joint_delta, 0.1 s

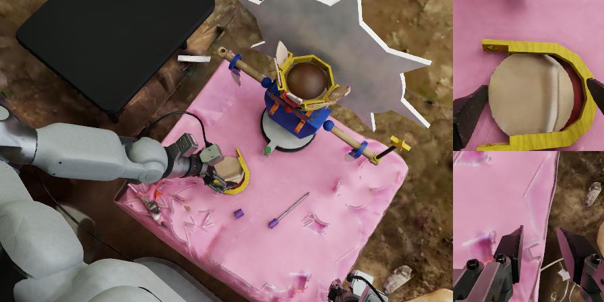R joints -15 17 -65 123 96 -21 42, 325 -231 91, 33 9 -94, 26 -97 0, 35. L joints 43 -29 41 -100 -70 10 -8, 379 171 16, 45 -43 -78, -43 -87 24, 89. Camera 158 -1 1275, 20 16 -97, 64 -77 0

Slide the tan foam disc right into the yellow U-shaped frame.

R500500500500500500500501 L509494492496506504495499
